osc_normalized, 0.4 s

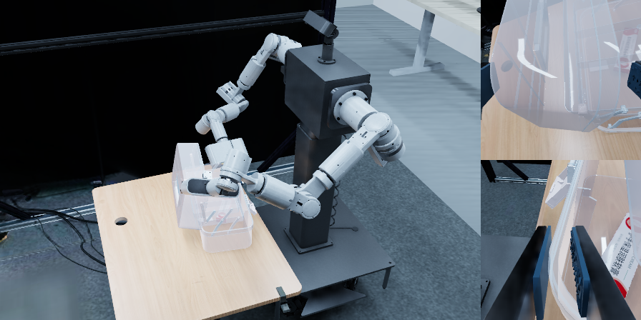R 339 -6 95, -5 86 -51, 100 8 2, 13. L 560 224 280, 6 -78 -62, -95 14 -27, 93. Camera 869 1474 1279, -28 -78 -56, -94 34 0

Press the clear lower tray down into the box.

[0.000, 0.000, 0.000, 0.000, 0.000, 0.000, 0.97, -0.115, 0.004, -0.021, -0.088, -0.154, -0.028, -0.99]
